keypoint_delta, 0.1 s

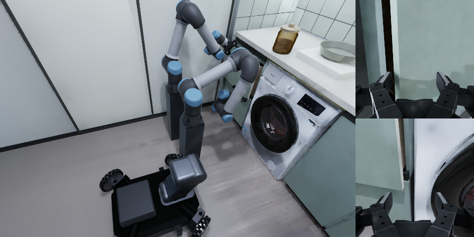R 564 960 1239, 77 44 46, 51 -1 -86, 64. L 528 730 1639, 76 60 25, -57 80 -19, 65. Camera 1438, 0 70 71, 100 0 0

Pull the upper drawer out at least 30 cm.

R509394457471506518495504524 L534483510437530480464571488
